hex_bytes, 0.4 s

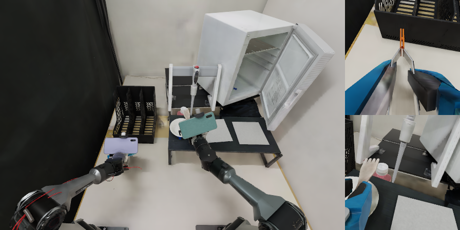R 97 634 550, -12 30 95, 96 -21 19, 13. L -265 809 473, -14 70 70, 98 0 20, 35. Camera 885, 1 72 69, 100 -2 0

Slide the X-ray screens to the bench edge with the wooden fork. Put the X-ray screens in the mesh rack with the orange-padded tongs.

7DC97885A8B581D46BFFF800800800800800800FFF
